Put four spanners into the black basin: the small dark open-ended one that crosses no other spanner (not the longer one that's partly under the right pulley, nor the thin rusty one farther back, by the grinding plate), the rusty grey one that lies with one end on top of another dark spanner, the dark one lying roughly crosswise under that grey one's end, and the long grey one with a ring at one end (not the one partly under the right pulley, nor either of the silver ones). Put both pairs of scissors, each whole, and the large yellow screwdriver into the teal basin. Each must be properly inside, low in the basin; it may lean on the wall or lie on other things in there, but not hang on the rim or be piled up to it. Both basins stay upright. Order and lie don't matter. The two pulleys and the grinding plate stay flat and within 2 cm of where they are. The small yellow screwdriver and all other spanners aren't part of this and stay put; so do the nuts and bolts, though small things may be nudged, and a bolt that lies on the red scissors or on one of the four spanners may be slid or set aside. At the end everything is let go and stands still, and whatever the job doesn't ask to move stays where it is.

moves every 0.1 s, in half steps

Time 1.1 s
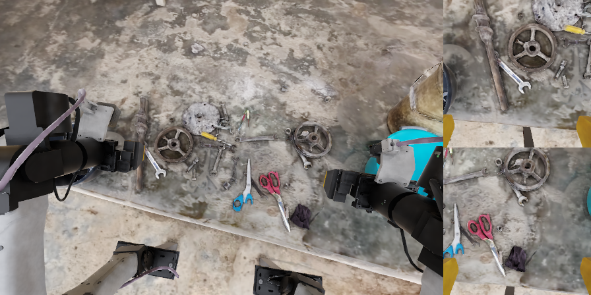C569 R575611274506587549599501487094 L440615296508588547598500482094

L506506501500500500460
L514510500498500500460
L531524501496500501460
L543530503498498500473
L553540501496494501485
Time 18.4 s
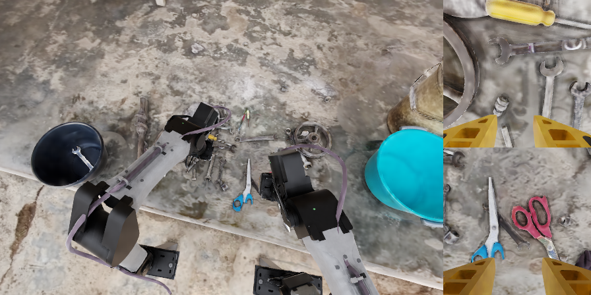C569 R539647281500593538599504490035 L484673311504598518597500478027

R500504498 L535482457510500496500
R500504498 L533474470511498494500
R500504498 L531476477513496494500
R500504498 L523488482511494494500
R500504498 L521492478510496496500
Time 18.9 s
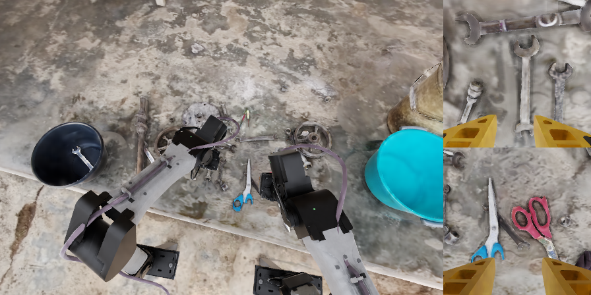C569 R539647281500593538599504490035 L489674304507598519597498476027

R500504498 L516494487510496496500
R500504498 L509494494510496498500
R500504498 L506494499510496498500
R500504498 L504494501510496498500
R500504498 L505492503510496498500
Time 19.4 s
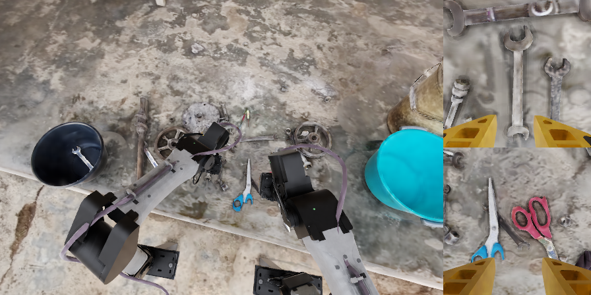C569 R539647281500593538599504490035 L491678302508598520597497476027

R500504498 L505494503510496498500
R500504498 L505496503508496501500
R500504498 L504494501508498501500
R500504498 L503490504508498501500
L502490502506498501500
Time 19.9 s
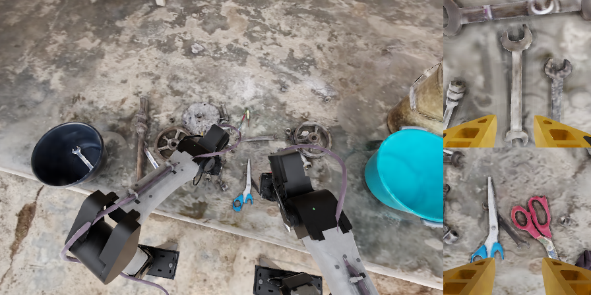C569 R539648281501593537599503490035 L491679302508597521597497476027

L503486504508498501500
L503486504508498501500
L503486504508498501500
L503486504506496501500
L501486506506496499500
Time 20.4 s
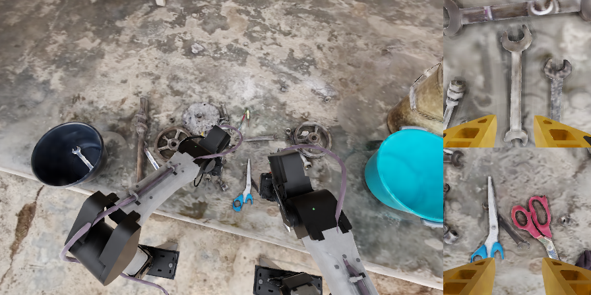C569 R539648281501593537599503490035 L491679302507597522597498477027

L501488504
L501492504
L500496502
hold
hold
L502506500
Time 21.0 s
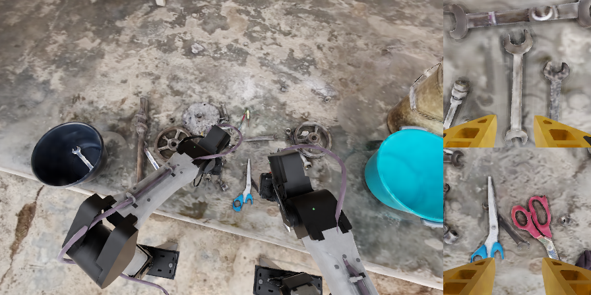C569 R539648281501593537599503490035 L491678303508597524597498478027

L502512500
L500518498
L497524496
L497528494
L497530494494502503500
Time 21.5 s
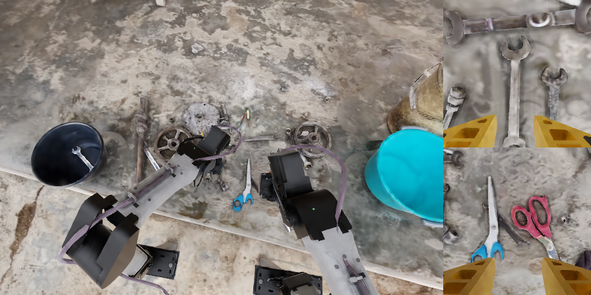C569 R539648281501593537599503490035 L492679304509596527597497478027

L495534493492502503500
L497538494492502503500
L495538493493502505500
L494542491491502506500
L494542491491502506500
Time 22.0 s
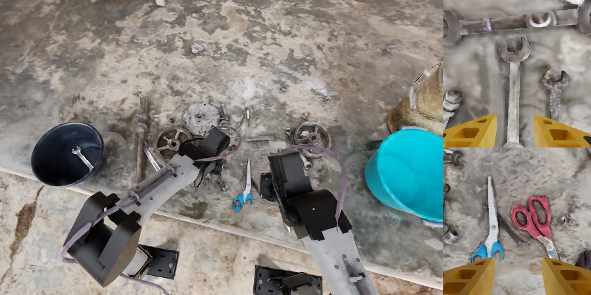C569 R539648281501593537599503490035 L492680304510596527597497478027

L494544491493502505500
L494546489493502505500
L492548489491502506500
L492548489491502506500
L494546491491502506500
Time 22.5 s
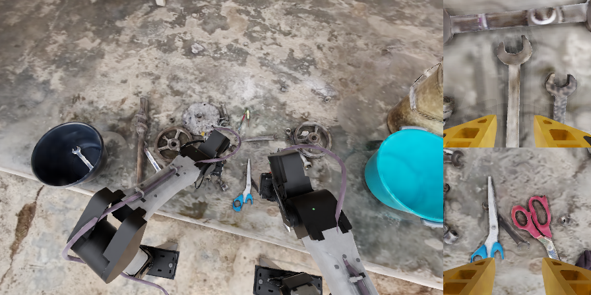C569 R539648281501593537599503490035 L492684304510596528597496478027

L494546489491502506500
L494540491491502506500
L492534489491502506500
L494530489493502505500
L494528489492502503500
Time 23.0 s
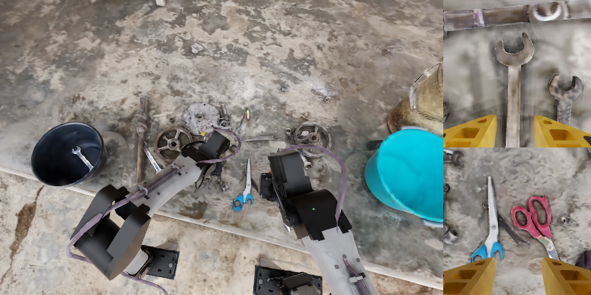C569 R539648281501593537599503490035 L492686304509596527597497478027

L494528489493502505500
L494526491493502505500
L495522493492502503500
L497514494
L500500500500500500500
hold
L500498500
L500498498
L500496498
L500496498
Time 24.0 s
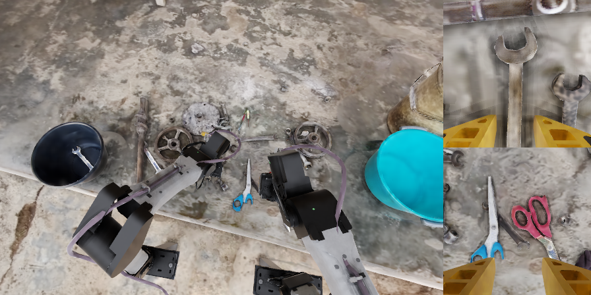C569 R539648281501593537599503490035 L492688304509596526597497478027

L500496498500500500472
L500496498500500500472
L500496498500500500491
L500496498500500500491
L500496498500500500491
L500496498
L500496498
L500496500
L500496500
L500496500
L500496500
L500496500
L500496502
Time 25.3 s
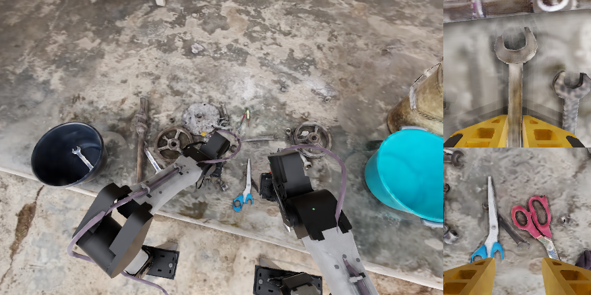C569 R539648281501593537599503490035 L492688303508596526597498478010

hold
L500496502
L500496502
hold
L502496502
L502498502
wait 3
R496506501498500500500 L503496504
R492512499 L503492506
R482530499494502501500 L503476506
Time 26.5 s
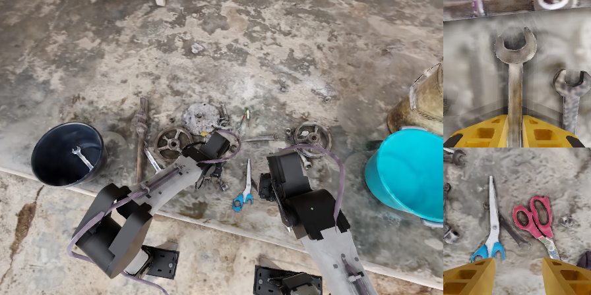C569 R538649281500593537600503491035 L491688303507597525597498478010

R473546498490504500500 L506458509
R469558497488506500500 L502432514
R467562497490508500500 L500408522507498495491
R477546498492508499500 L500418522509498492491
R481540497492508499500 L486422525509498492491
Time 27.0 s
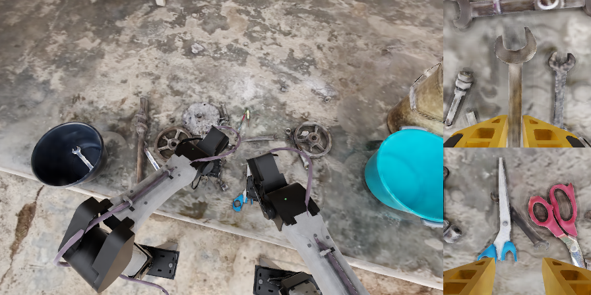C569 R532659281500595531600503491035 L490678301506597523598499478010

R482540501494508499500 L465428522505496495491
R478544500494508499500 L455426520505496495491
R481546497492508499500 L453422524507498495491
R485544496494508499500 L451422523507498495491
R487544498496506499500 L445426524505498495491
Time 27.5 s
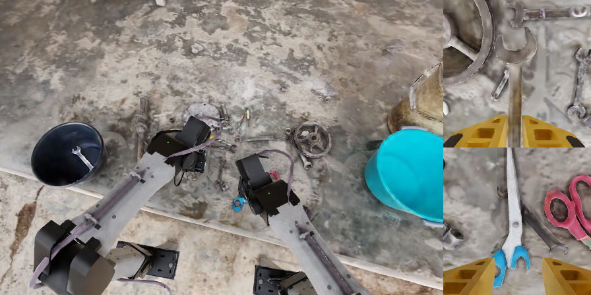C569 R527667281501596527599502489035 L478665301504597524599500483010

R493532497496506499500 L465446522505500495491
R499532496496504499500 L465448520505500495491
R500532500 L456446516503500495491
R502536498 L446440517505498495491
R501534496 L439442523507498493491
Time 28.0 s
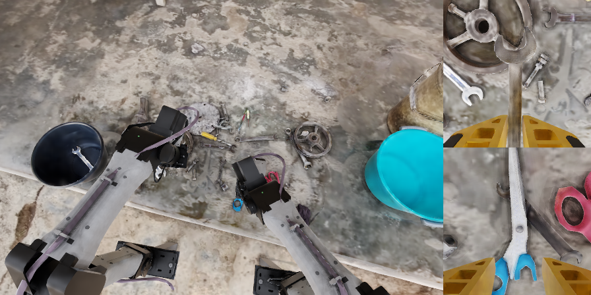C569 R526674281501596526599502488035 L466656302502597523599500488010

R501526496 L433452522507498493491
R502518498 L452468518505500495491
R504510497 L452478516503502495491
R502506500 L443482514503500495491
R502504500 L427484514503496495491
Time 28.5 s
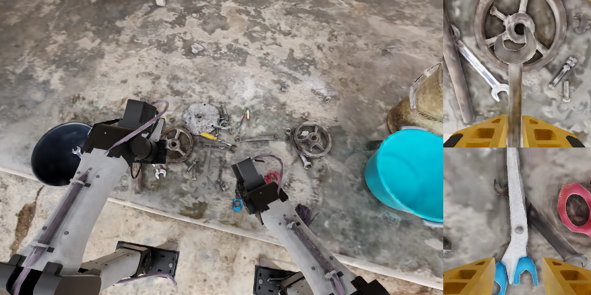C569 R526677281501597526599502488035 L451652303502597525600499495010

R502504500 L423484513504496497491
R502504500 L424490509502498498491
R502504500 L424494509501498496491
L422492509501500496491
L422492509501500496491
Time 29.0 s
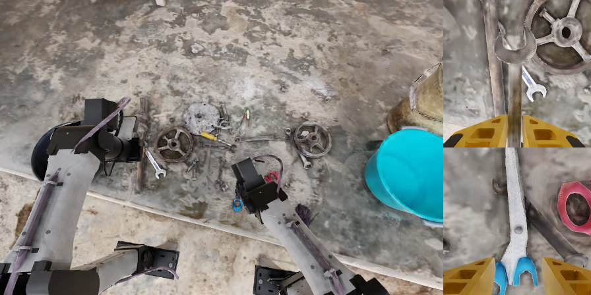C569 R526677281501597525599502487035 L433651303500597525600499503010

L423492511501500496491
L424492517503500495491
L422496519501498496491
L422500519499498496491
L420502520499498496491
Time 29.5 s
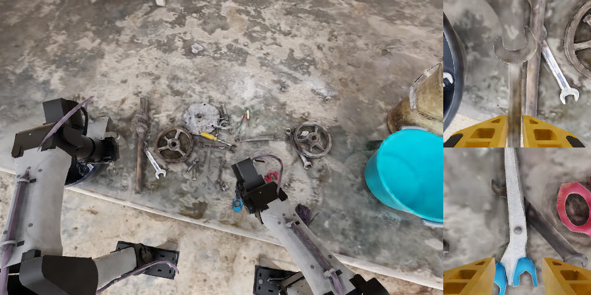C569 R526677281502597525599502487035 L416650303498597525600499510010

L418500518501498496491
L418500518501498496491
L418500518501498496491
L416502518501498496491
L416502518501498496491
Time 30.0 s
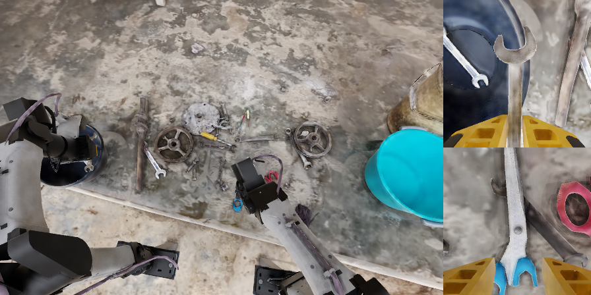C569 R526677281502597525599502487035 L398650303496597524599500517010

L416506516501498496491
L414508519501498496491
L416514516501498496491
L416520516503496495491
L427534514503498495491
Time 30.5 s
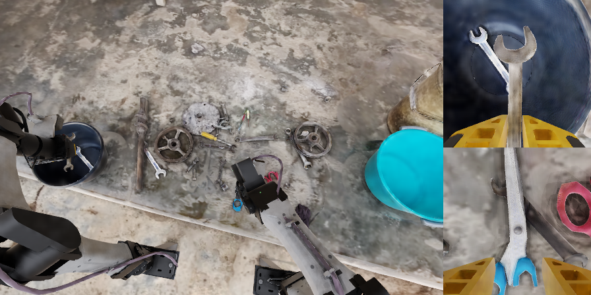C569 R526677281502597525599502487035 L382652304495597523597500523010

L438546517503498495491
L456564518
L472576517503502495491
L489594506501502492491
L500606498496502489491
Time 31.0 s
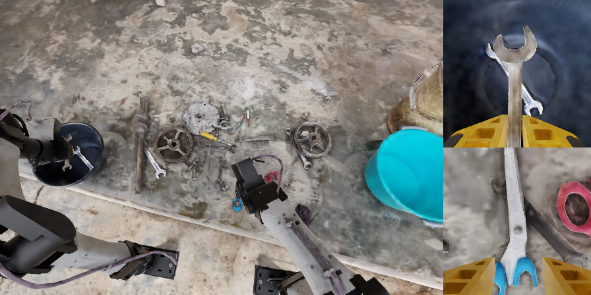C569 R526677281502597525599502487035 L374660306491596527597502524010

L503586495494502487491
L504576497496502489491
L498568502499502492491
L500568500498502490491
L504562497496502489491
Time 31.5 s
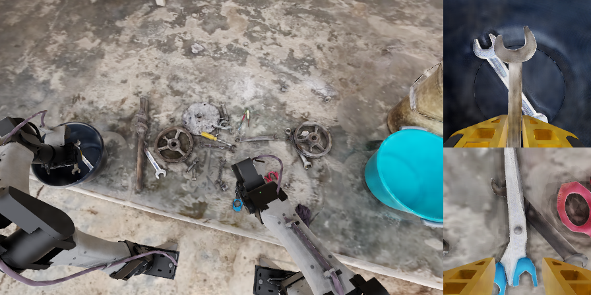C569 R526677281502597525599502487035 L374672306492596525597501524010

L504556497496502490491
L502552498499502492491
L502550498499502492491
L504550497496502490491
L502550498496502490491
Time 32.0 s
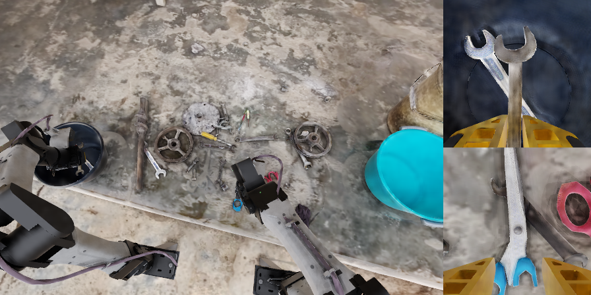C569 R526677281502597525599502487035 L374676306492596525597501524010

L502548498498502490491
L504548497498502490491
L504542497498502490491
L502536498498502490491
L502532498499502492491
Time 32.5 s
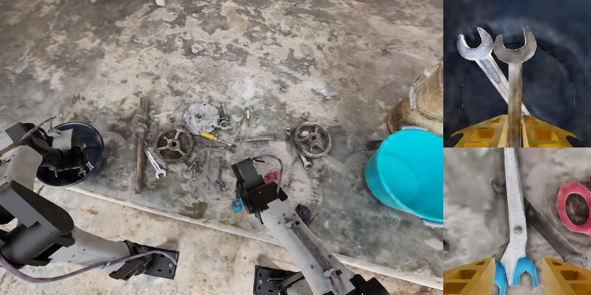C569 R526677281502597525599502487035 L374679306493596525597501524010

L502530498499502492491
L502530498499502492491
L502530498499502492491
L502526498497502492491
L504516497
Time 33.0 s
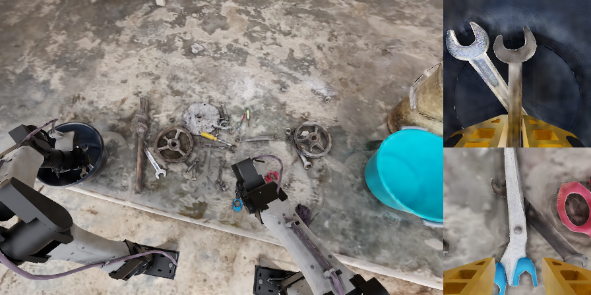C569 R526677281502597525599502487035 L374682306495597525597499524010

L502506500
hold
hold
hold
R500506500 L498498500500500500515
R500512500 L498498500500500500515
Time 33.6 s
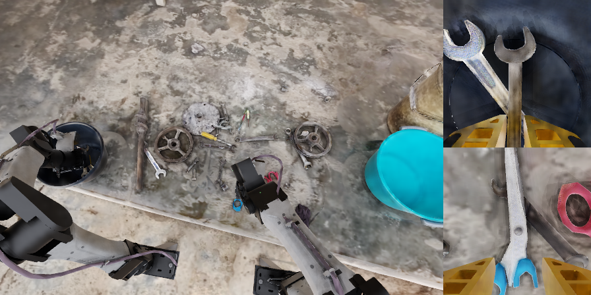C569 R526678281501597526599502487035 L375683305497597524597498523017

R502518500 L498498500500500500512
R502518500
R502518500
R502516500 L498498502
R502516500 L498498502
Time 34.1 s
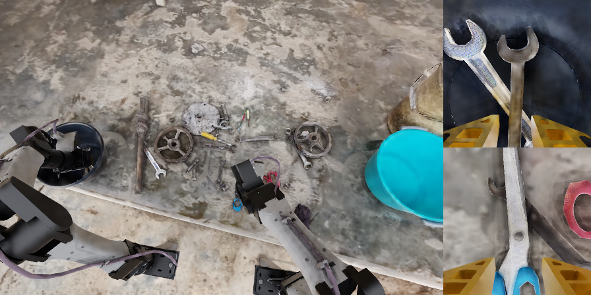C569 R526681281502597526599502487035 L375683305497597524597497523023

R502516500 L498498502
R502516500 L498498502
R502518500 L498498502
R502518500 L498498502
R502518500 L498498502
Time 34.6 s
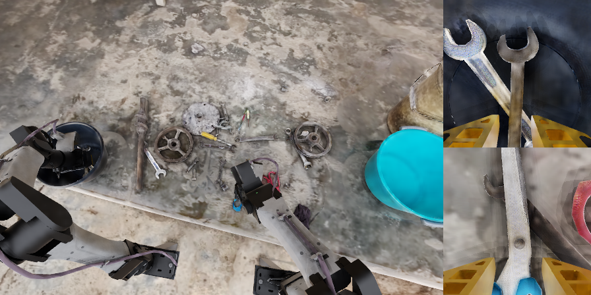C569 R526685281501597526599502487035 L375683305497597524597497523023

R504518497 L498498502
R502518498 L498498502
R502516498
R500500500
R500500500500500500500
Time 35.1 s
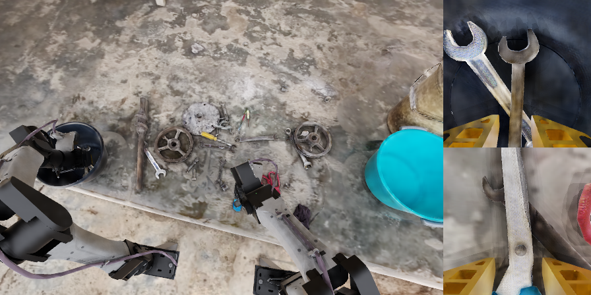C569 R525686282501596527599502487035 L375683305497597524597498523023

hold
hold
R500500500500500500465
R500500500500500500465
R500500500500500500474
R500500500500500500474
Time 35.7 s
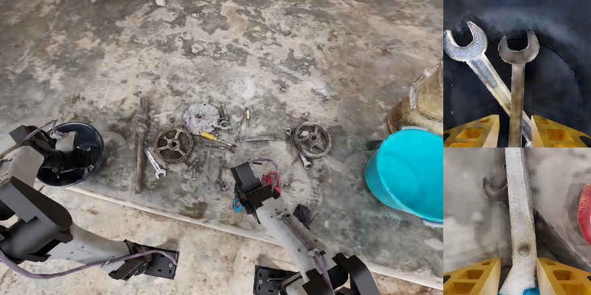C569 R525686282501596527599502487027 L375683305497597524597497523023

R500500500500500500474
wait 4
R500498500
R498494502
R499482504
R497470507
R497444509
R494420511
R491410518511500506490
R485406529518500509490
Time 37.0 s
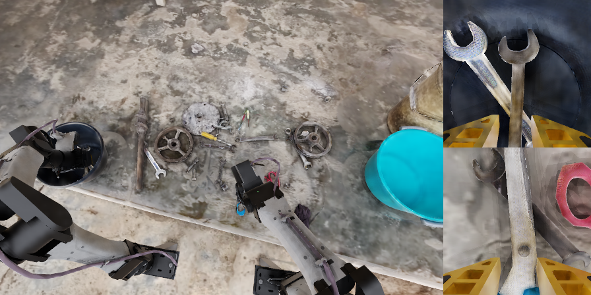C569 R527681278504598521599498487027 L375683305497597524597497523023

R485426529515500508490
R488448524513500506490
R490460522511500506490
R489462520511500506490
R489462520511500506490
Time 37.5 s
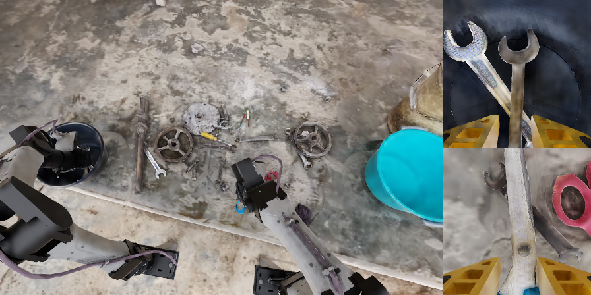C569 R527677279504597522599499487026 L375683305497597524597497523023

R489462520511500506490
R491466518511500504490
R494478511507500503490
R499492504
hold
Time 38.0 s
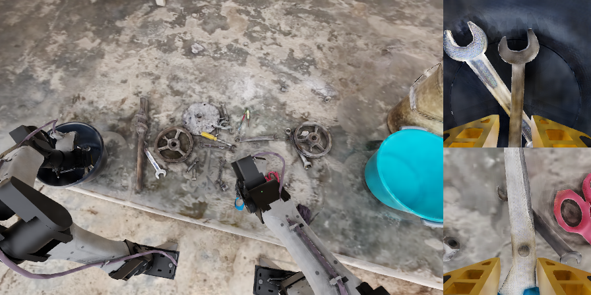C569 R525673282501596527599502487026 L375683305497597524597497523023

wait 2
R510492500 L500486500
R520484501 L500474500
R549460504502504502490 L500438500
R573440510504508501490 L498406502
R593422513506508501490 L497374507505500505500
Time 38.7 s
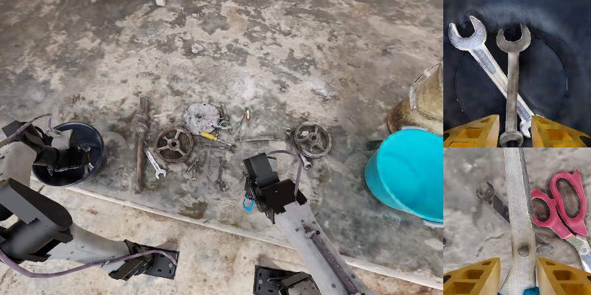C569 R532668281503597526599501484026 L376678304500598520597495523023

R600416514508506501490 L496354511510500509500
R589426511506502501490 L504372510512500510500
R577438509504500501490 L513398506512502510500
R564448507502498502490 L526426500507502507500
R544468507 L525446502505502505500
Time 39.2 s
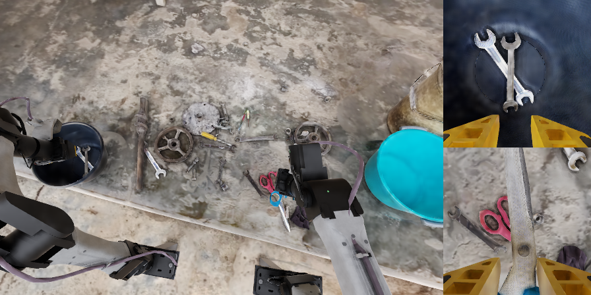C569 R551652282506596529597501476026 L377659305499598522597496523023

R544464507503498504490 L533456503507502505500
R552460505503500504490 L540460499507502505500
R564450507 L554464493505504505500
R548462506 L549476488
R546466506502498502490 L552488485
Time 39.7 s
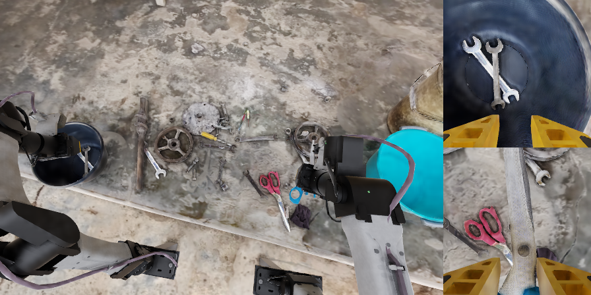C569 R564642283508595531596501473026 L384653307498597525598497518023

R552468505500500502490 L556492482498500500500
R564460509502502502490 L562490483498502502500
R573470512502502502490 L568486482501502504500
R577484511499502504490 L572486482501502504500
R558500508 L558490482
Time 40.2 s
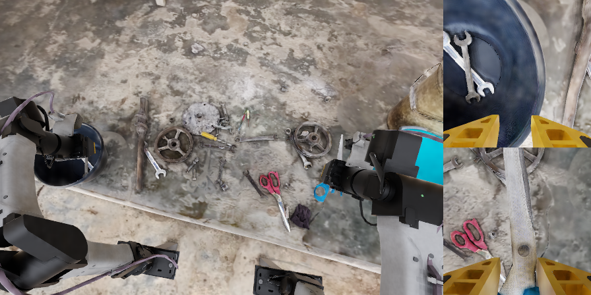C569 R579632283511593534595500468026 L397652306500597525599496514023

R559510510497500505490 L560492484501502504500
R565514511499500504490 L568496482
R579516511501504504490 L582496480500504502500
R584516514501504504490 L584494482500502502500
R584514516503504504490 L582496480501502504500
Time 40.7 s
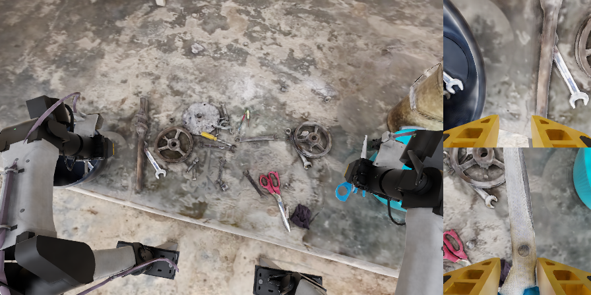C569 R594632283513593533593500463026 L413651305502597525600496508023

R586514518505504503490 L582500480501502504500
R586516518505504503490 L581500478
R588518516505504503490 L580500478501500504500
R588524516505504503490 L578500479501500504500
R588528516505504503490 L576502479
